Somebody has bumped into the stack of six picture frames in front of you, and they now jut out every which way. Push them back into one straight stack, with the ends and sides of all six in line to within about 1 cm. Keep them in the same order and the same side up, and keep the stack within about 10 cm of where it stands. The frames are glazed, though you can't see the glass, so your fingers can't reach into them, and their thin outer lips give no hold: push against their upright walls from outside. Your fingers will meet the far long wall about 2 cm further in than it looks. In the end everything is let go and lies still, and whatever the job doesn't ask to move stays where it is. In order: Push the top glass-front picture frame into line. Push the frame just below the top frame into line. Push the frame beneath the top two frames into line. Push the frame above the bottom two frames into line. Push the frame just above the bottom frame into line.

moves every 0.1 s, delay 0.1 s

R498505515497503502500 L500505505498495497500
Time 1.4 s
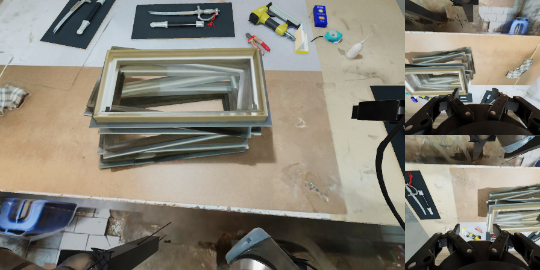C567 R577581292502589547400498507087 L394577299505587549400502506088

R497509529494506505500 L500510510495491494500
R494516551489511509500 L500518518492483490500
R491522569485514512500 L501524524489477486500
R488530585480518515500 L502531530485470482500
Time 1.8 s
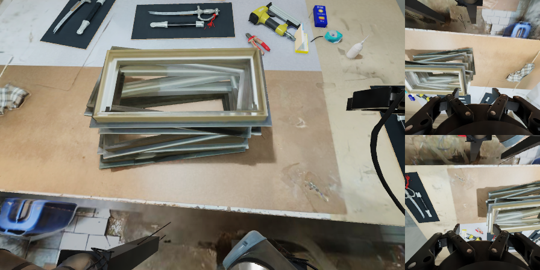C567 R577583298500591542401495511087 L394579301505588546400506499088

R485537597477521517500 L503537533483464479500
R482544604474525520500 L504544536480459476500
R480549607471527522500 L505549537478455474500
R478554605469529523500 L507554536477452472500
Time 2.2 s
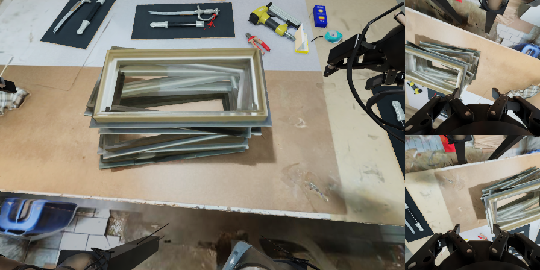C567 R574591319492596526406484530087 L395588309509593536407520469088

R476558602467531524500 L509558536476450471500
R475561594466532525500 L511562533475448470500
R474563586465532526500 L513564530475447469500
R474564573466532526500 L515565526475448470500
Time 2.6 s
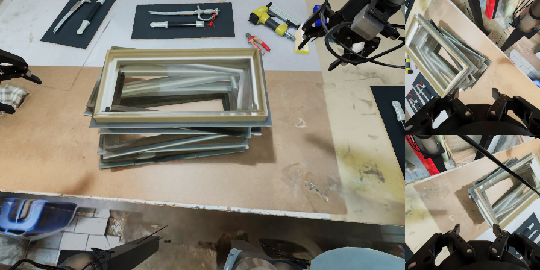C567 R569604344475597504421478557087 L397602317520595522434530431088

R474564563466531526500 L516567522475449470500
R474562550468530525500 L517565517476451471500
R475560541469529524500 L518563514476453472500
R477555530472526522500 L518559510478457474500
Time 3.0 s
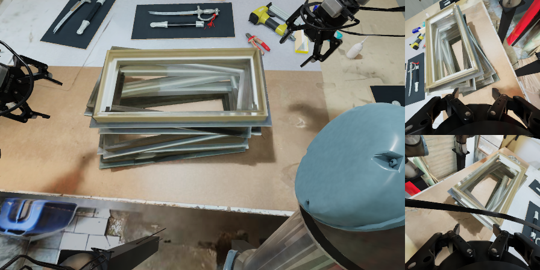C567 R563619360454588487444482581087 L401618323536592515477524406088

R479551522474524520500 L517554507480461477500
R483543514478521517500 L515547505483467480500
R486537509481518514500 L513540503486472483500
R490526505487512510500 L509528501490480488500
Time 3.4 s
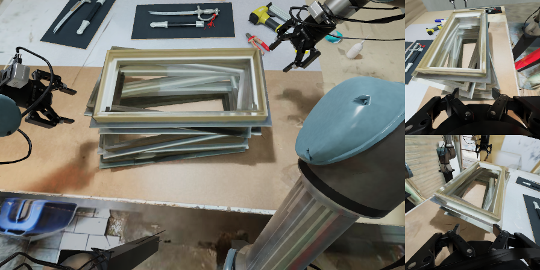C567 R557631366436575480464494593087 L405631325549586514514508401088

R494517503492508506500 L506518500494488493500
R497510502496504503500 L503510500497493496500
R499505501498502502500 L501505500498497498500
R500503500 L500503500
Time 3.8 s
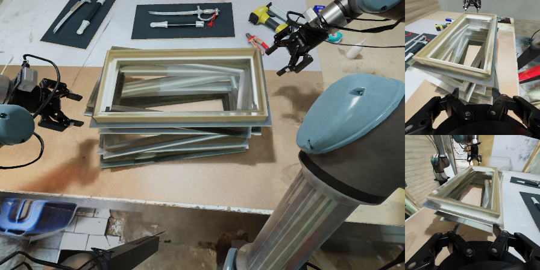C567 R555636367430569480472499596087 L407636325553583515527501404088

hold
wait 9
R487501501 L513500501
R474502502 L525501502
R466502501 L533501503
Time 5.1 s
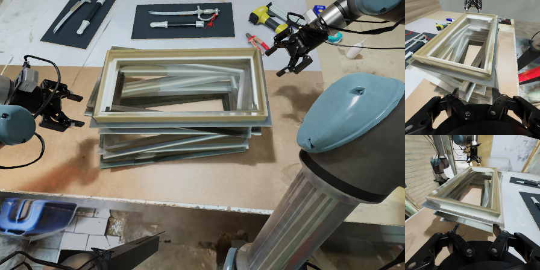C567 R555637367429568480472500596087 L408637325554583515527499404088

R462500499 L536502504
R468498496 L530501505
R473498494 L524501506
R479497493500501500500 L513500508
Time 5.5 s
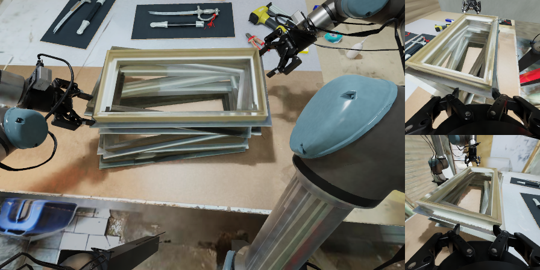C567 R547638367429568480472500596087 L416637326554583515527500404088

R483496492500502500500 L505500511500501500500
R486496492500504500500 L496499514500503500500
R488495492500505499500 L490498517500505500500
R488495491500507499500 L483497522500507500500
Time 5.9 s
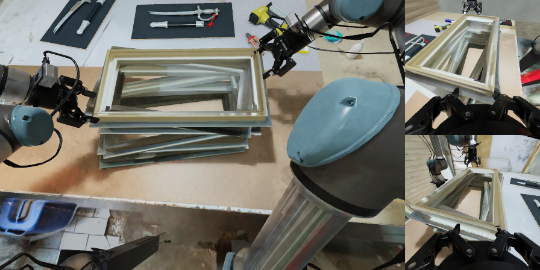C567 R543637365429568481474500597087 L418637329554583514527499404088

R487495490500508499500 L479497526500508500500
R486495490500508500500 L477497528500509500500
R485495490500509500500 L476497529500509500500
R486495491500508500500 L478497526500508500500
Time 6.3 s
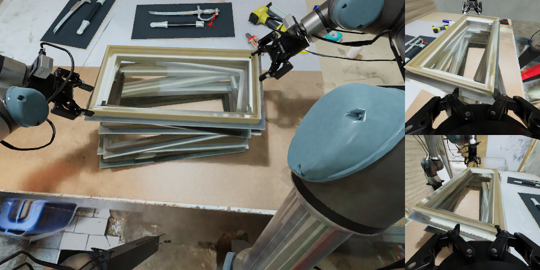C567 R540637363428568485480501598087 L413636335555583511520499402088

R487495492500507500500 L480497523500507500500
R490495494500505500500 L485498517500505500500
R492496495500504500500 L489498513500504500500
R494496497 L493499508
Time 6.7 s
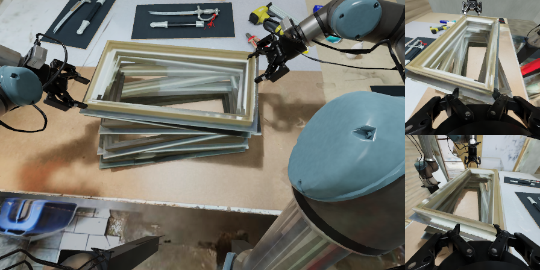C567 R537636361427568489486501599088 L408635340555583508514499401088

R496497498 L496499505
R497497499 L498500503
R498498500
R498498500
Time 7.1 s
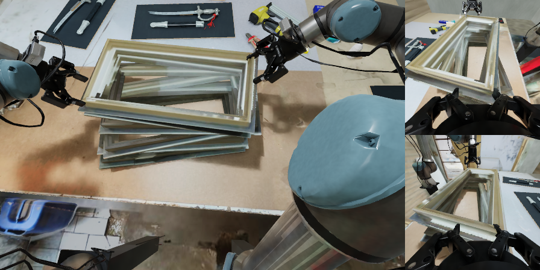C567 R537636360427568490488501599087 L407635342556583507513499401088

R498498500
R499498500
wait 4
R506499501 L497499498
R512499502 L495499496
R525499503 L482499496
R538500503 L470499496
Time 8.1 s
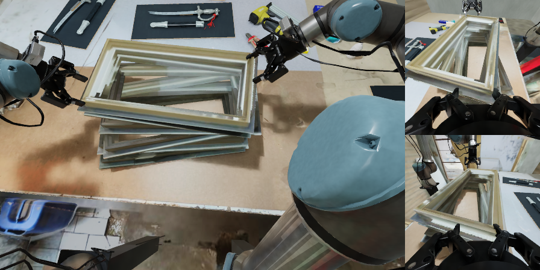C567 R537635360427568491488501599087 L406635342556583507513499401088

R541504492500503498500 L465501507501503499500
R540507482500506497500 L464504518501506497500
R527513461500514494500 L477511540501514494500
R515518443501521491500 L490517558500521491500
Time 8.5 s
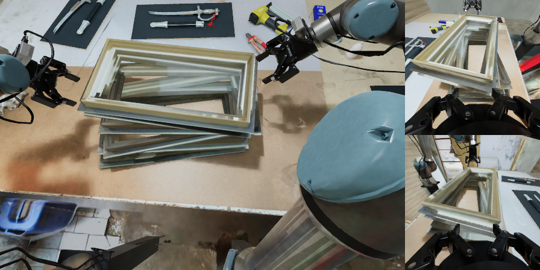C567 R545635359428569492490501599087 L399636343556582506510500401088

R503523425500529488500 L502522576499528489500
R495527411499534486500 L510527588499533487500
R489529407498535486500 L516528591498535486500
R486529406497535486500 L519529591497535486500
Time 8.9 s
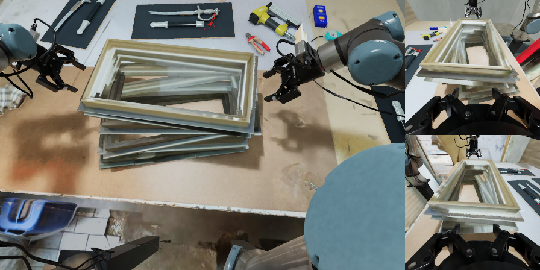C567 R547640343434575507511501599087 L398640360563577493489499401088

R483525421497530489500 L522525575497530488500
R481521437497525491500 L524521560497524490500
R476515460498517494500 L528514537498516493500
R472509478499510496500 L532509519499510495500
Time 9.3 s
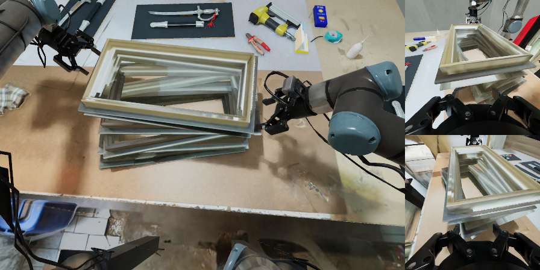C567 R543645323445581520536501593087 L403646380566570474464499407088

R469505492500505498500 L534505505499505497500
R468503501 L535503497499503499500
R474502506 L530502493
R480501508 L524500491
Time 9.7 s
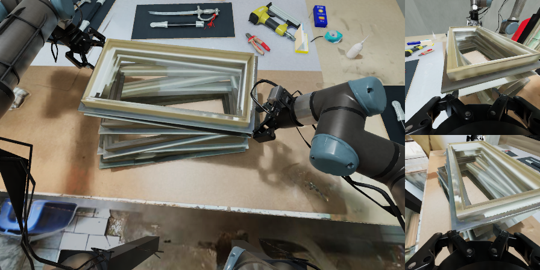C567 R536647320449583523542500591087 L410648382566568469458500409088

R489500509 L518496489500500500500
R497498509499499500500 L513495487501499500500
R505496510500498500500 L509494486501497500500
R510496509500497500500 L507493485501496500500
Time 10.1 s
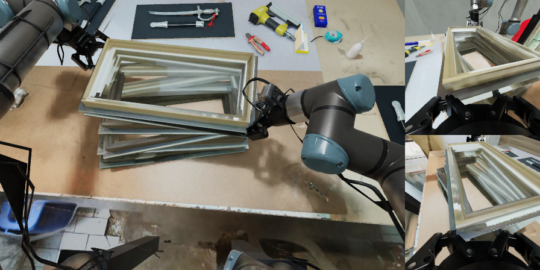C567 R532647322449583523542500591087 L415648380566568469458499409088

R515495509500495500500 L506492483500495500500
R520495510500494499500 L505492480500494500500
R522494511500493500500 L506492478500493500500
R524494511500492499500 L506492476500492500500
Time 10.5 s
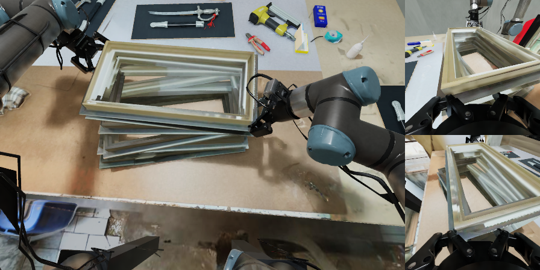C567 R535645324448583521538500592087 L416647376567568472462500408088

R524494511500492500500 L505492477500492500500
R523495511500492500500 L505492478500492500500
R519495509500494500500 L504492482500494500500
R515496508500495500500 L504492486500495500500
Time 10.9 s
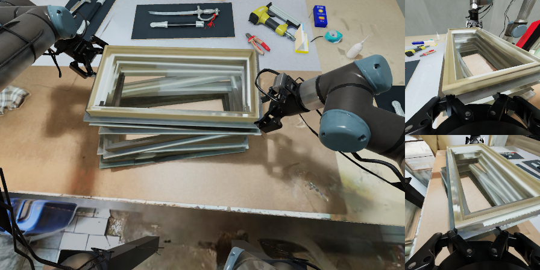C567 R540644326447583518532501595087 L417645371569568476468500405088

R511497505 L503494491500497500500
R507498504 L502495494
R505499502 L501496497
R504500502 L501497498
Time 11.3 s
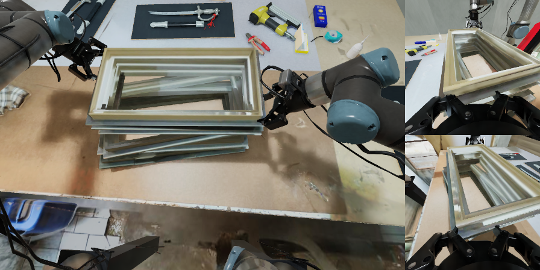C567 R542643327446583516529501596087 L418644368570568478471499404088

R503500501 L501498499
R503501501 L501498499
R502501501 L501498499
R502501501 L501498499
R502501501 L501498499
R502501501 L501498499
R502501501
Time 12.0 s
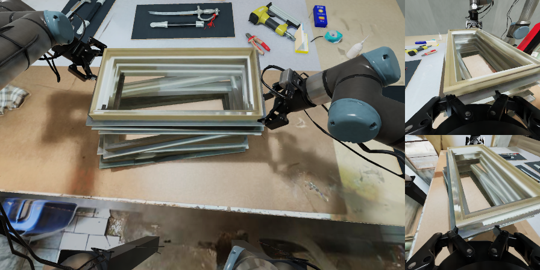C567 R543643327446583516529501596087 L418644368570568479471499404088

R502501501
R502500501
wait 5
R499500497 L493500503
R499500495 L486500506
R512500493 L473500508
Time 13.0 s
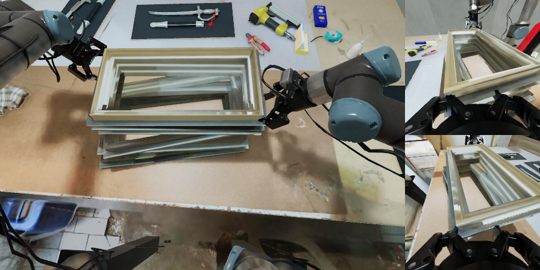C567 R543643328446583516529500596087 L418643368570568479471500404088

R524501491 L461502509
R533516492 L459517508
R537531493 L459532506
R523539495 L476541505
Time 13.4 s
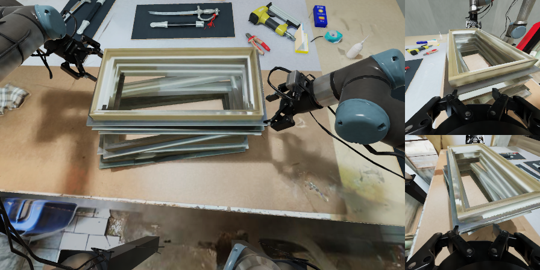C567 R548644326446583516529500596087 L411644370570568479471500404088

R508544497 L492546503
R490534498 L509536502
R477523499 L522526500
R469514500 L529516498
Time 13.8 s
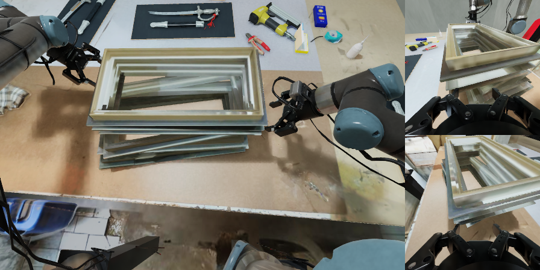C567 R552653326446583516529500596087 L408653371570568479471500404088

R465507502 L532509497
R469504504 L527505495
R473502506 L522501494
R480501506 L514499493
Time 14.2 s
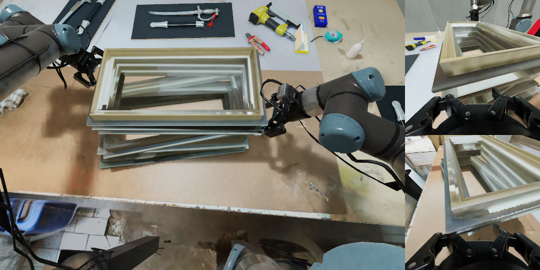C567 R545655326446583516529500596087 L415656370570568478471499404088

R485501506 L508499493
R490500505 L503498493
R493499504 L499498493
R495498503500499500500 L496498491500498500500
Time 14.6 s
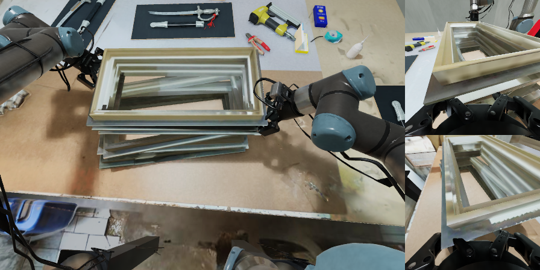C567 R541655328446583516529500596087 L418656369570568478471499404088

R496497504500498500500 L494498489500497500500
R497497504500496500500 L491497484500495500500
R497497504500495500500 L489497481500494500500
R497497505500494500500 L487497478500493500500
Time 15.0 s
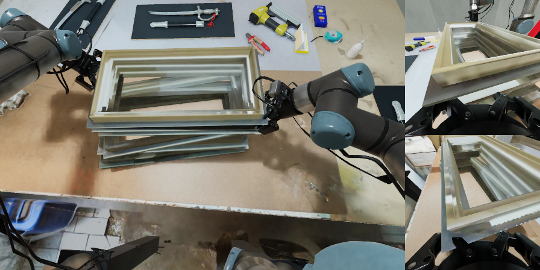C567 R540655328446583515528500596088 L417655366570568480473499404088

R497497505500493500500 L486497476500493500500
R496498505500492500500 L486497474500493500500
R496498505500492500500 L485497473500493500500
R496498506500492500500 L486497473500492500500
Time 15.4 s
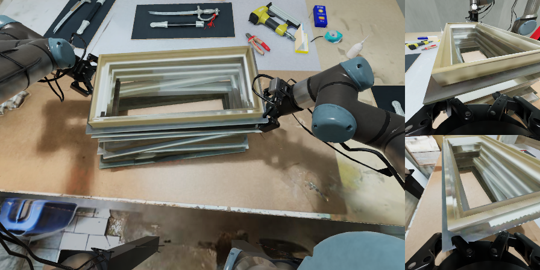C567 R540654330446583512522500597088 L414654361571568484478500402088

R495497506500492500500 L486497472500492500500
R495497506500493500500 L487497474500493500500
R495497505500493500500 L488496475500493500500
R496498504500494501500 L490497479500494500500
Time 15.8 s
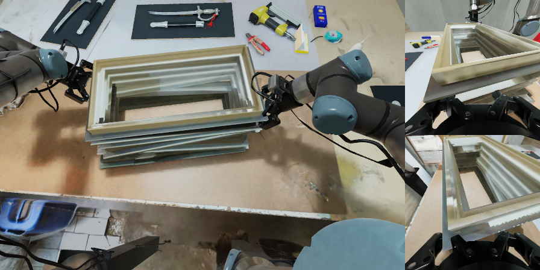C567 R539653331445583509516500599088 L411654354572568488484500401088

R496498503500496501500 L492497483500495500500
R497499502500497501500 L494498489500497500500
R497499501 L496499493
R498499500 L497499497
